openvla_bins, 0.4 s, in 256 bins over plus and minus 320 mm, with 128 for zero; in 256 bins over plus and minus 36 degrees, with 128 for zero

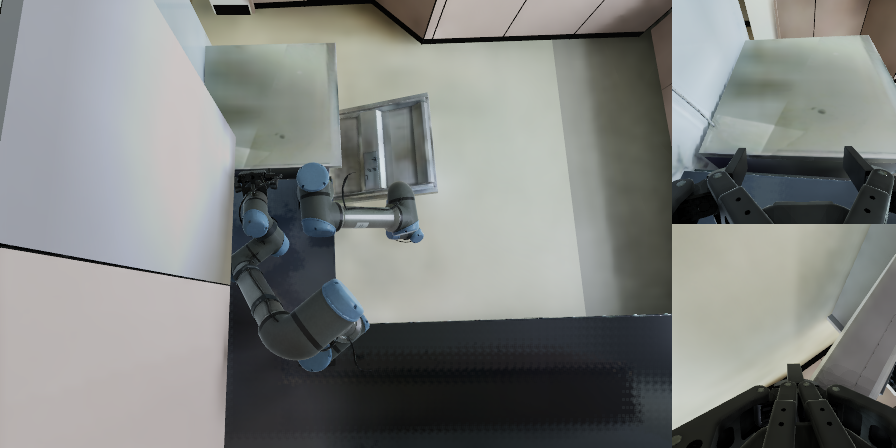R 325 -140 2272, -33 -68 66, -83 -12 -54, 0. L -285 -187 1406, -15 -63 76, 99 -10 11, 87. Camera 2418, 0 -20 -98

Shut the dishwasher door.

127 127 122 129 120 134 0 128 128 128 128 128 128 254
